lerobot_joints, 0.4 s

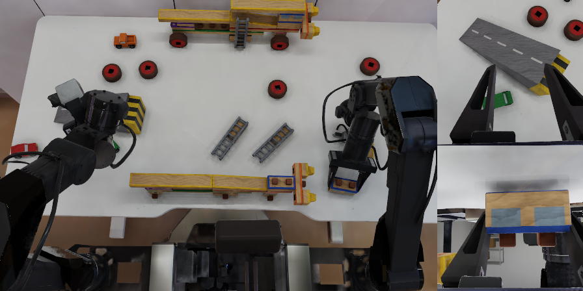R joints 5 140 -75 67 11 12, 206 -281 29, -67 12 -74, -19 -98 1, 63. L joints -21 89 -44 5 35 -39, 328 304 203, 68 34 -65, 48 -88 5, 47. Camera -1 33 954, 32 0 -95, 0 -100 0
{"right_j1.pos": 5.1, "right_j2.pos": 139.5, "right_j3.pos": -74.8, "right_j4.pos": 67.0, "right_j5.pos": 11.1, "right_j6.pos": 12.0, "right_grip.pos": 65, "left_j1.pos": -21.4, "left_j2.pos": 89.5, "left_j3.pos": -44.3, "left_j4.pos": 4.6, "left_j5.pos": 35.3, "left_j6.pos": -39.0, "left_grip.pos": 49}

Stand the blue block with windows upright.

{"right_j1.pos": 5.2, "right_j2.pos": 140.6, "right_j3.pos": -73.9, "right_j4.pos": 65.1, "right_j5.pos": 11.5, "right_j6.pos": 12.2, "right_grip.pos": 23, "left_j1.pos": -21.4, "left_j2.pos": 89.5, "left_j3.pos": -44.3, "left_j4.pos": 4.6, "left_j5.pos": 35.3, "left_j6.pos": -39.0, "left_grip.pos": 49}
